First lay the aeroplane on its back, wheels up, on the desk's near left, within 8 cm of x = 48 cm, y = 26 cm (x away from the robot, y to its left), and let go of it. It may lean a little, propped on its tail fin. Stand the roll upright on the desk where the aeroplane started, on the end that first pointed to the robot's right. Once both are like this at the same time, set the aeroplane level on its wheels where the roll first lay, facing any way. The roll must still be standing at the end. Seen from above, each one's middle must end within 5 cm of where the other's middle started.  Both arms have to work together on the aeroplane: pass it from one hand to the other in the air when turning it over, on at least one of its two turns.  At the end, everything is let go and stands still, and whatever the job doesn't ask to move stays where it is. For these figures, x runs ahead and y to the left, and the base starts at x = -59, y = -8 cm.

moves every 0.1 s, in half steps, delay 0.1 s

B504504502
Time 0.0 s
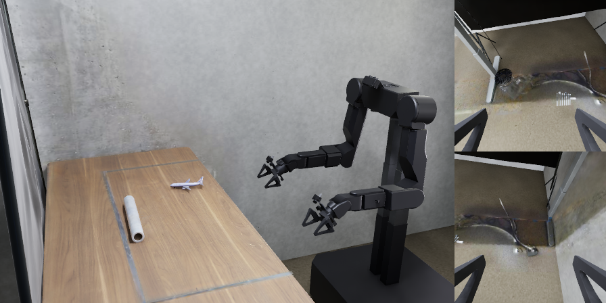C519 R545733787418554482470486594099e655707829 L583730660421552468471513595099e698707688

B507507501
B510511500
B513513500
B514515500
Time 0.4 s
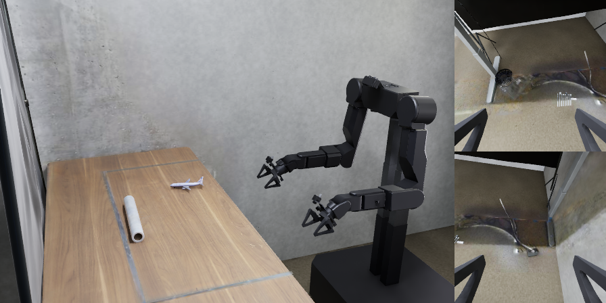C519 R545733786418554482470486594099e655707827 L582730659421552468471513595099e697707687

B514515500
B514515500
B514515500
B515515500
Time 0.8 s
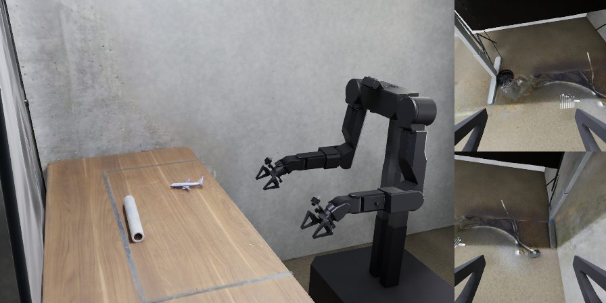C519 R543733782418554482470486594099e653707823 L580730655421552468471513595099e695707682

B515515500
B515515500
B514515500
B514515500
